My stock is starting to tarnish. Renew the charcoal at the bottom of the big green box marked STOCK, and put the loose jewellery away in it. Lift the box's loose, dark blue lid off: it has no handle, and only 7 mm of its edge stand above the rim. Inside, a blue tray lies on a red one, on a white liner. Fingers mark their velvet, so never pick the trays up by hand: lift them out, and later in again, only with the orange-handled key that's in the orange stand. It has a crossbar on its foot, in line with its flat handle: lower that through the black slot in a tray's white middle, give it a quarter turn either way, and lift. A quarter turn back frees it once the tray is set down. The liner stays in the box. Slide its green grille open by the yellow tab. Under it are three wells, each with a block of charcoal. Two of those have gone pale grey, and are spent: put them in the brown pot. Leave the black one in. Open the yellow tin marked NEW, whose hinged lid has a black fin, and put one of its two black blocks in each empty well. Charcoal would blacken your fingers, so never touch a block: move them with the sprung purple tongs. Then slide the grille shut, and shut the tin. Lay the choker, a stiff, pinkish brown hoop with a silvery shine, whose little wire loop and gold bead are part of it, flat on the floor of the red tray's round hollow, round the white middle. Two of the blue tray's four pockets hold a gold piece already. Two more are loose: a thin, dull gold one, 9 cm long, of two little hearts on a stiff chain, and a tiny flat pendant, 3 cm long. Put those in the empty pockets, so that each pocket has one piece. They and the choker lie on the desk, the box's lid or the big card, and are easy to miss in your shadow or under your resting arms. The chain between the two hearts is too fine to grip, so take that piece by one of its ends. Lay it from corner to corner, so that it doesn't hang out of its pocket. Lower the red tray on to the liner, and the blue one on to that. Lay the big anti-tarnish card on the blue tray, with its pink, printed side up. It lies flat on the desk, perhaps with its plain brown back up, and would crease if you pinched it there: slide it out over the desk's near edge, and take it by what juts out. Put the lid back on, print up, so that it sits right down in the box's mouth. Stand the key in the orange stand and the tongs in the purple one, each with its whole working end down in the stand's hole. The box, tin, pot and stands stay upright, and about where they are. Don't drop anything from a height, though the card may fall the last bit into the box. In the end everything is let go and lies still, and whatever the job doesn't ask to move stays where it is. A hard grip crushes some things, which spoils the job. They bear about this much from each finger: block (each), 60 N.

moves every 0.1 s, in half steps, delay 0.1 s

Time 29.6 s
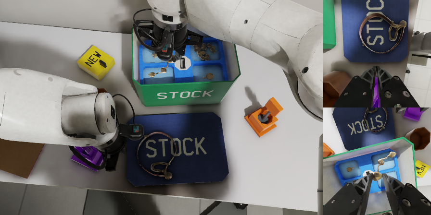C567 R505660352500600500402500518026e557580294 L475689300514599501506500400000e410572286

R500494506e496488498
R500494504
R498494502
R496494502
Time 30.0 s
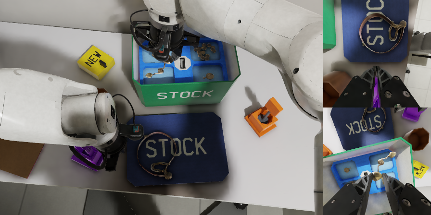C567 R504661352500600499402500518026e555580294 L475689300514599501506500400000e410572286

R498496502
hold
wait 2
R496524500500502500500
R494550500500504500500
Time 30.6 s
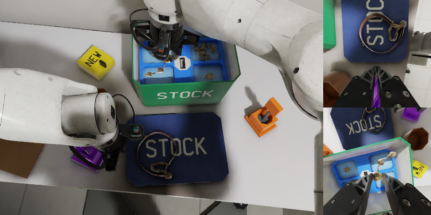C567 R503661352499600500402499518026e555580294 L475689300514599501506500400000e410572286

R498564496
R502562496500504498500
R502550498
R502540498
